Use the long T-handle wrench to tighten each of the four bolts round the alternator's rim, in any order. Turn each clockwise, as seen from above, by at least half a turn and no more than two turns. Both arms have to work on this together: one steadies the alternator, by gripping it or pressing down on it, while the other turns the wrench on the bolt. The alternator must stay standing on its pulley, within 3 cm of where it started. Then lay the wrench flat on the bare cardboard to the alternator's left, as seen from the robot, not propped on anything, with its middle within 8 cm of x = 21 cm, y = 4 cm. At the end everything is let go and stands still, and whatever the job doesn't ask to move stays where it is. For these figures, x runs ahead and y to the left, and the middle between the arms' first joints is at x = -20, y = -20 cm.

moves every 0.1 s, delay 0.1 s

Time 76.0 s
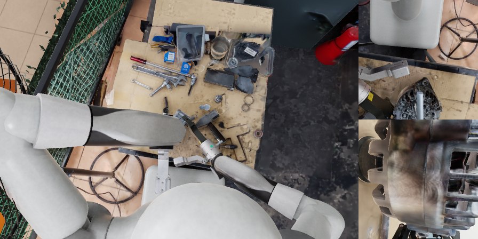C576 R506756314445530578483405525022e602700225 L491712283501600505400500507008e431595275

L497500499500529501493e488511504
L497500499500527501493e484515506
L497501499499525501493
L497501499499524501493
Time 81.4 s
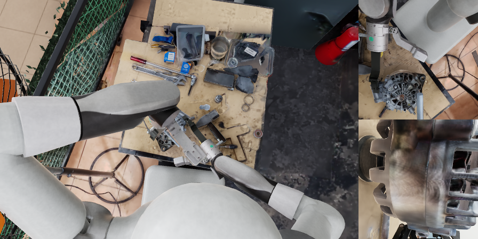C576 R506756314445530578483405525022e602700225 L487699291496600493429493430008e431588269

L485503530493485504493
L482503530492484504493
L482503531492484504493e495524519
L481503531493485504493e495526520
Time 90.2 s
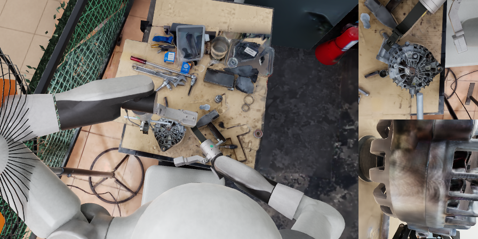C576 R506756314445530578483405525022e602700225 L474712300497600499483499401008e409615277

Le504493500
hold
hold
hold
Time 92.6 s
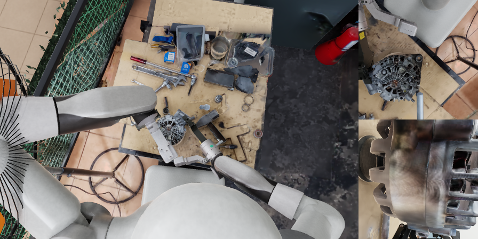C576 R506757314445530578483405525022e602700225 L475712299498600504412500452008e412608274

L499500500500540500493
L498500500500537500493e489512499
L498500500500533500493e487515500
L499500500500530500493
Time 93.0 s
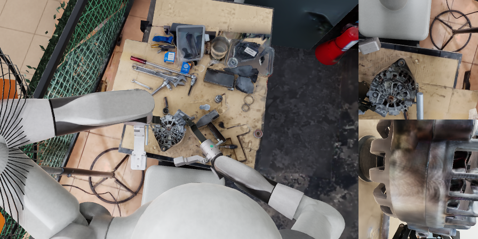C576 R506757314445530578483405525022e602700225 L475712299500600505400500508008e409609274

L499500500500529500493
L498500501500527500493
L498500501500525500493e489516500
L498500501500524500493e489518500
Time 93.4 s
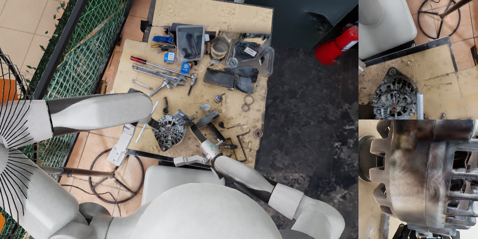C576 R506757314445530578483405525022e602700225 L475712299502600504412500547008e407612274

L500500500500500500493
L500500500500500500493
L503499502501505501493
L507501500501506501493
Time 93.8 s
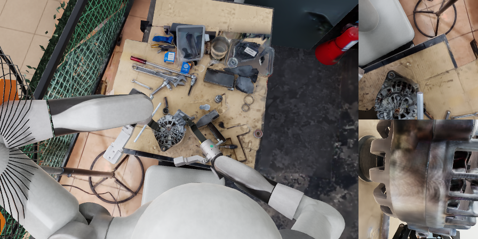C576 R506757314445530578483405525022e602700225 L475712299502600504417499556008e407612274

L506501500
L504500500
L503500500
L503500500
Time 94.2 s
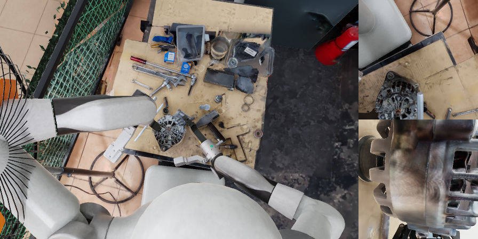C576 R506757314445530578483405525022e602700225 L476713299501600505419497559008e409612275

L504500501498500500493
L505500503496500501493
L507500503496500503493
L508499503496500504493
L506499501498505502493e507506508
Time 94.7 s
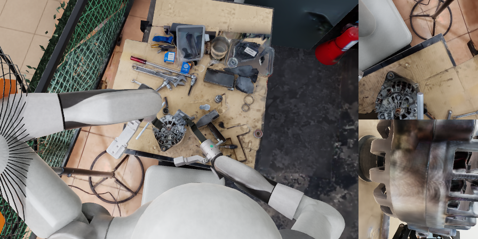C576 R506757314445530578483405525022e602700225 L478713300497600501419497558008e413612278

L503500500499510500493e497511504
L502501499498516498493
L502500499498521498493
L502500499498522498493
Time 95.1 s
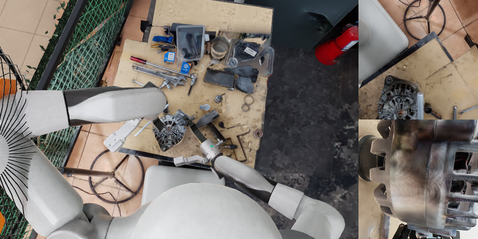C576 R506757314445531578483405525022e602700225 L478712300496600500432497573008e414615280

L502500499498522498493
L502500499497522497493e500497499
L501500499497522497493e509477496
L498499497497525499493e509478496
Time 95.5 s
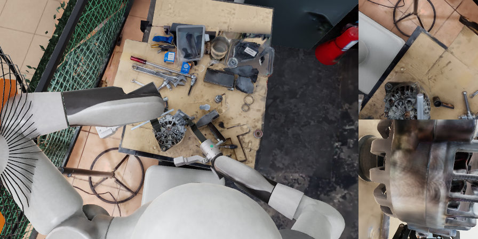C576 R506757314445530578483405525022e602700225 L479713301498600499457500590008e411619280

L498499497498528500493e506486497
L498499497498529500493
L498499497497530500493
L498499498497530499493e515474495
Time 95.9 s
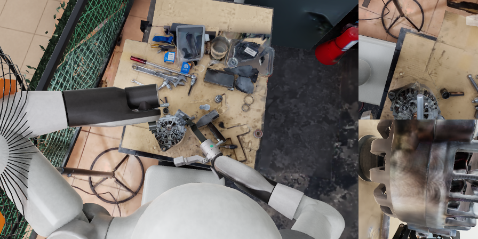C576 R506757314445530578483405525022e602700225 L479713300499600497493503600008e414612279

L497499499498529499493e513478495
L497499499498530500493
L497500500498531500493
L498500501498531499493
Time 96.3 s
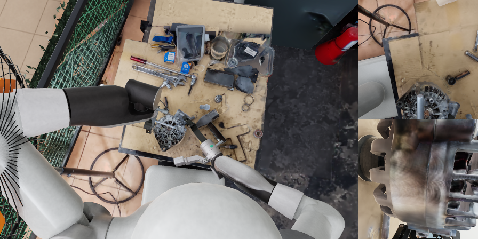C576 R506757314445530578483405525022e602700225 L479712299499600494538506592008e419605277

L498500501498531499493e502498500
L498500501499524499493
L499500501499517499493
L500498502500505500493
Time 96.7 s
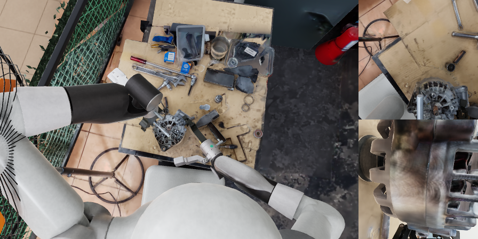C576 R506757314445530578483405525022e602700225 L478713299498600492571508570008e420604277

L500496502501494501493
L501492502501491501493
L501488502500491501493
L502472505498489503493
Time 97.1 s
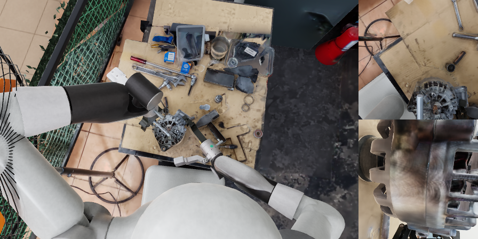C576 R506757314445530578483405525022e602700225 L478711299497600491566509574008e420603277

L503459509497486504493
L504472510499492502493
L502490506
hold
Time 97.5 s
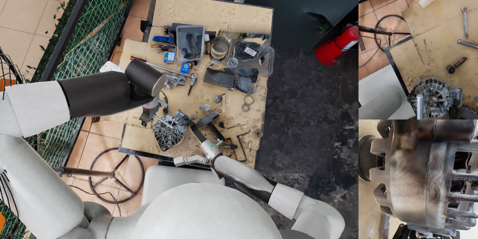C576 R506757314445530578483405525022e602700225 L479700301495599487555514582008e422599275

hold
hold
L500497505501496499493
L499495510501492499493
L499493519501486498493
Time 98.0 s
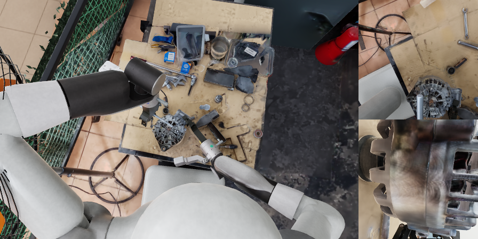C576 R506757314445530578483405525022e602700225 L479699302496599487553513584008e422599275

L498493525501482497493
L504498529500480496493
L510503530499480496493
L514507530499481496493
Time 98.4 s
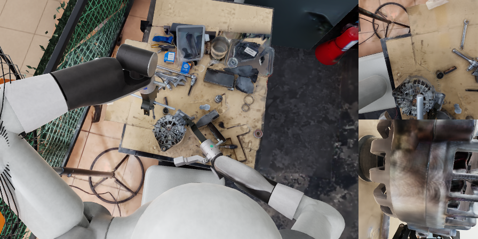C576 R506757314445530578483405525022e602700225 L480697312503599487530511595008e421601276

L515509530499481496493
L512508523499485497493e504519514
L509506517499489497493e501518511
L506503508498482499493
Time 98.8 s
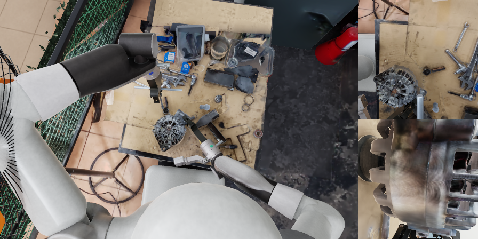C576 R506757314445530578483405525022e602700225 L486700323511599488508511599008e424607281

L501501503497474502493
L500500501495464504493
L499501501494456506493
L499501499494454506493e513484497
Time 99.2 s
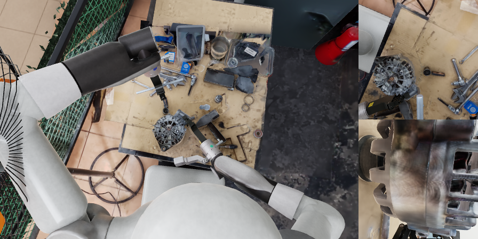C576 R506757314445530578483405525022e602700225 L487700325513598488464516592008e424611283

L497500500493450507493
L494499501492442510493e546449484
L491499502491432512493e539457486
L489498504490423514493e527468488
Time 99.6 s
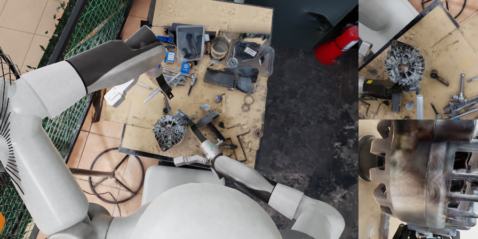C576 R506757314445530578483405525022e602700225 L490701324517598487431521569008e428606282

L485497503488414516493e515479491
L482497498484407517493e509484492
L479498490480402517493e505488493
L477499482476399517493e502491494
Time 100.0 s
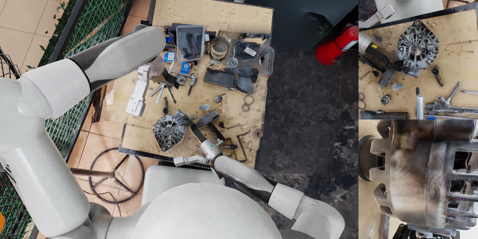C576 R506757314445530578483405525022e602700225 L492700330520598497405520524008e432601281

L477499475473400515493e499494496
L481499471474414512493
L487499473479434509493
L492502486488464505493e489511504
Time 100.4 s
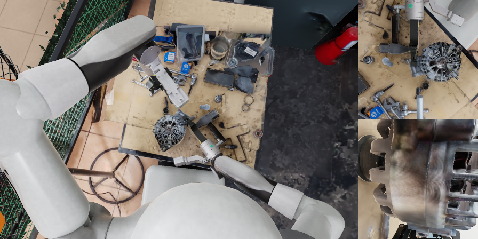C576 R506757314445530578483405525022e602700225 L487700327514599492429504430008e432600280

L494505499495488501493e482519507
L493510503494490498493
L490512506493487499493
L488514506493485499493
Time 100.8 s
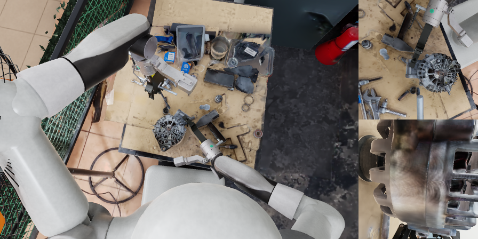C576 R506757314445530578483405525022e602700225 L484703326514598485451494413008e428605282

L487514506493486500493e484527508
L491510503495491500493e483526506
L497509502495493497493
L497509501495494498493
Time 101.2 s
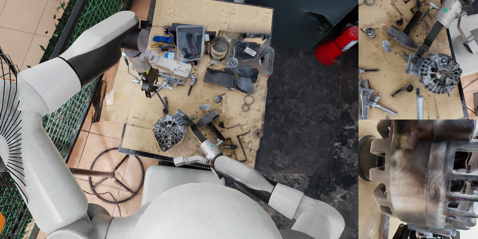C576 R506757314445530578483405525022e602700225 L480707328518596480466487407008e424613284

L495509502496494498493
L496508501496495499493e493515503
L496506501497496499493e494514503
L499507500497497498493
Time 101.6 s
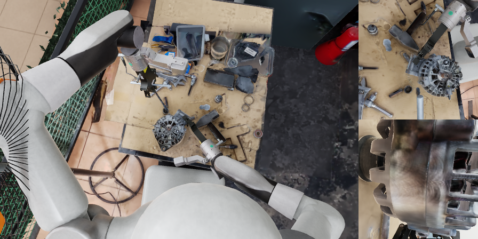C576 R506757314445530578483405525022e602700225 L479710329521595476472482406008e423617286

L498506501496497498493
L498507500496497498493
L499504500
hold
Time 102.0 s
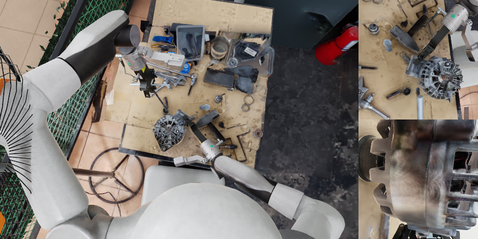C576 R506757314445530578483405525022e602700225 L478713330524593473476479405008e423620286

hold
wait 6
L502501497
L503502495
L502502497
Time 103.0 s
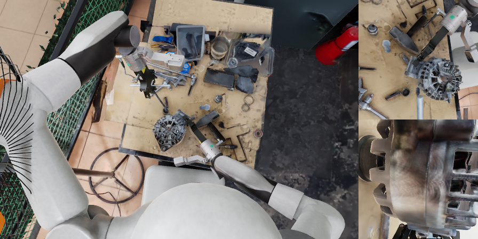C576 R506757314445530578483405525022e602700225 L478713329524593472476478405008e422621286

L502501497
L503501496
L503501495501499500493
L502501498e495504499
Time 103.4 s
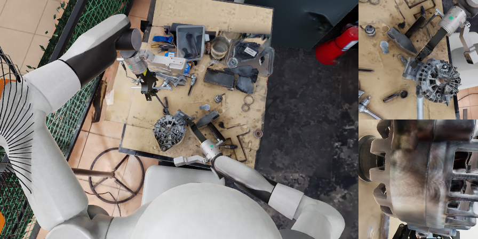C576 R506757314445530578483405525022e602700225 L479714327524593473476478405008e422621286

L501501499e496505500
L500502498
L499503499
L499503500
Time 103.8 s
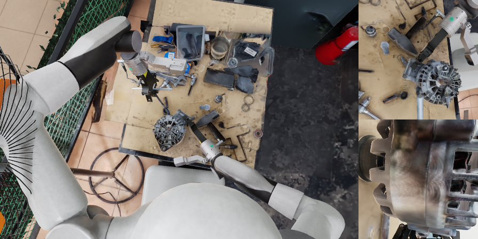C576 R506757314445530578483405525022e602700225 L480714326525593473477479405008e420622286

L499503500
L499502500
L499503500
L500503500
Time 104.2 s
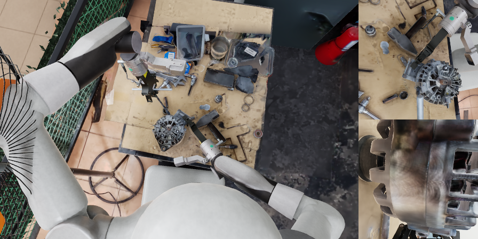C576 R506757314445530578483405525022e602700225 L480715326525593473477479405008e420622286

L499503500
L499503500
L499503500
L500500500
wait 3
L500500500
L501500500
L501499498
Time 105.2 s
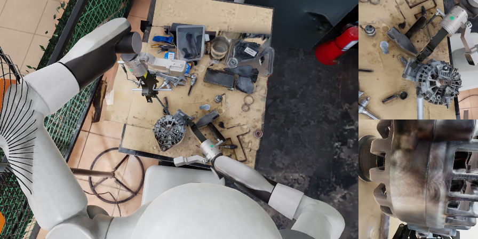C576 R506757314445530578483405525022e602700225 L480715326525593473477479405008e420622286

L501499497
L502500499
L503500501
L502500500
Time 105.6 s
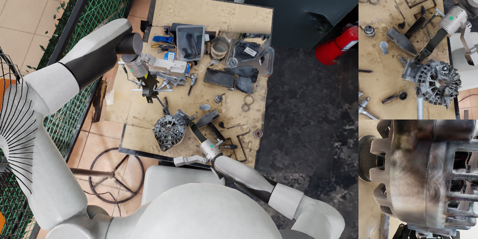C576 R506757314445530578483405525022e602700225 L480715326524593474477479405008e420622286

L501500498
L501500498
L502501499
L508497493505500505493
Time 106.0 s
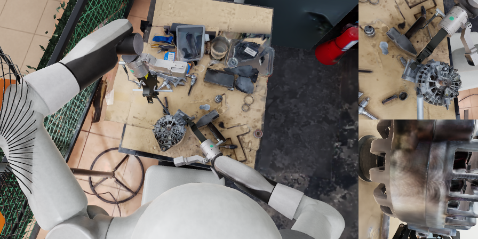C576 R506757314445530578483405525022e602700225 L480715325524593474477479405008e420621286

L515494487510500512493
L512495490508502509493
L511496491507502507493
L511497491508500509493
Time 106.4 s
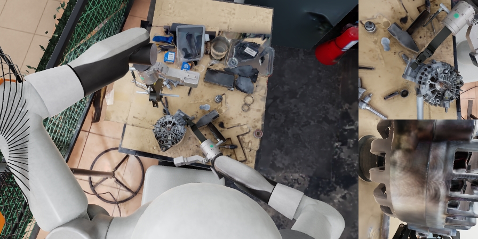C576 R506757314445530578483405525022e602700225 L484714322513598484479487403008e423616285

L513496490508501509493
L508497494504501505493e505499502
L506498495503501504493e504502502
L506500494504500504493
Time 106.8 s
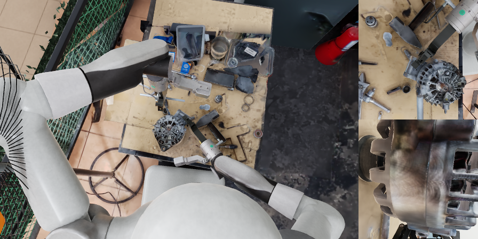C576 R506757314445530578483405525022e602700225 L488712319503600492480493402008e427613285

L507500494504501504493
L507500495503501504493
L506500495504500504493
L506499495504500504493
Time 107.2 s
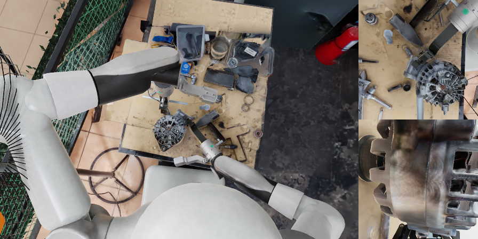C576 R506757314445530578483405525022e602700225 L490713317497600498481497402008e430613286

L506499495503501504493
L504499497
L502500499
hold
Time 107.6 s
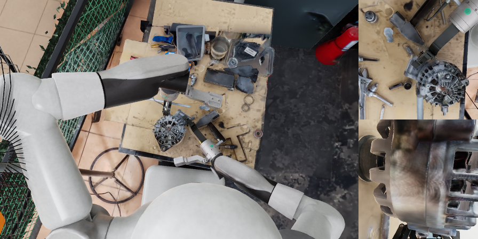C576 R506757314445530578483405525022e602700225 L491713316492600501480500402008e432612287

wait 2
L500501500
L500502500
L500503500
L500503500
L500502500e504495499
L500502500e504494499
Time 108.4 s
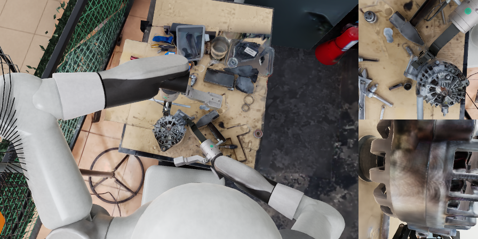C576 R506757314445530578483405525022e602700225 L492713316493600501480500402008e433612287

L500500500
hold
hold
hold
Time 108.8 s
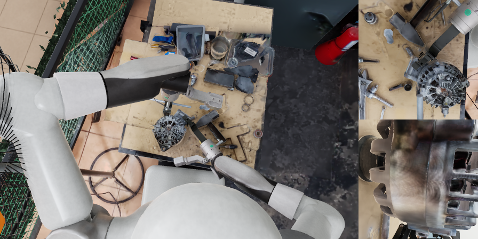C576 R506757314445530578483405525022e602700225 L492713316493600502480500402008e434611286

hold
L499500500500507499493
L499500500500514499493
L499499500500526500493
L499499500500535500493
L499499499500541500493
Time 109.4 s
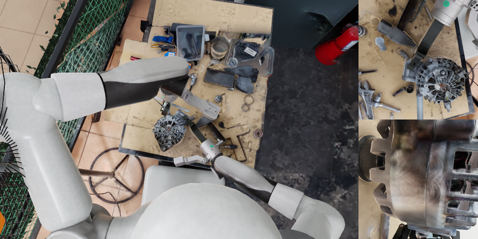C576 R506757314445530578483405525022e602700225 L492713316494600503453500412008e434608285

L499499500500544500493
L499499500500545500493e489502498
L499499500500545499493e486505499
L500499499500543499493
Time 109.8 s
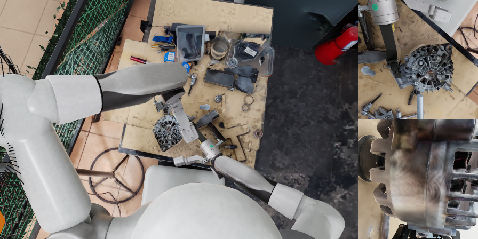C576 R506757314445530578483405525022e602700225 L492713316497600506408499460008e432607284

L500499499500541499493
L500499499499536499493
L500499499499533500493e488512502
L500499500500531500493e487515503
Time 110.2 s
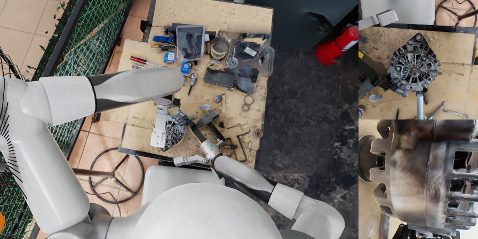C576 R506757314445530578483405525022e602700225 L491713315500600506402499518008e429608284

L500500500500528499493
L500500499499526499493
L500500499499526499493
L500500499500525499493
